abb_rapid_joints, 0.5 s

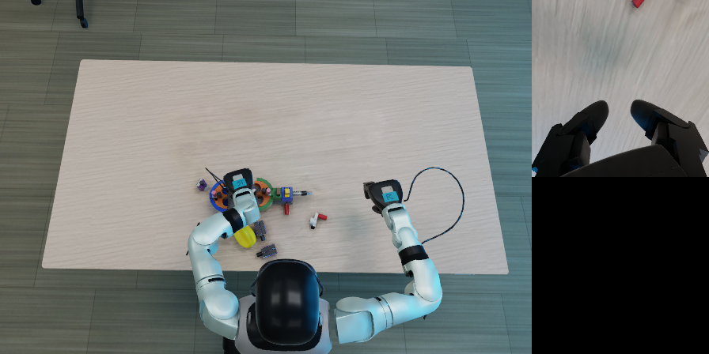R joints -37 -78 39 7 -16 0 2, 320 -264 147, 1 1 -100, 90 44 2, 24, tips -11 66 126, -10 97 124, -47 42 56. L joints -77 34 -80 18 -32 66 27, 366 111 78, 0 -16 -99, 99 10 -1, 10, tips 9 71 124, 9 89 127, 46 40 54. Camera 59 57 1200, 30 0 -95, 3 -100 1
T_ROB_R: MoveAbsJ [-37.0,-78.1,39.3,7.4,-15.8,0.5,1.8], vmax, fine, tool0;
T_ROB_R: g_MoveTo 23.7;
T_ROB_R: Set_thumb [-10.8,66.2,125.8];
T_ROB_R: Set_index [-10.2,97.1,123.6];
T_ROB_R: Set_middle [-46.9,42.3,55.6];
T_ROB_L: MoveAbsJ [-76.9,33.9,-79.6,18.0,-31.6,65.5,27.2], vmax, fine, tool0;
T_ROB_L: g_MoveTo 10.3;
T_ROB_L: Set_thumb [9.2,70.9,124.3];
T_ROB_L: Set_index [9.1,88.8,126.9];
T_ROB_L: Set_middle [45.8,39.6,54.2];

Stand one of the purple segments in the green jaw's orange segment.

T_ROB_R: g_MoveTo 28.7;
T_ROB_R: Set_thumb [-10.8,66.7,125.7];
T_ROB_R: Set_index [-10.0,96.5,123.4];
T_ROB_L: MoveAbsJ [-77.3,33.4,-79.5,19.5,-30.2,64.1,27.9], vmax, fine, tool0;
T_ROB_L: g_MoveTo 0.0;
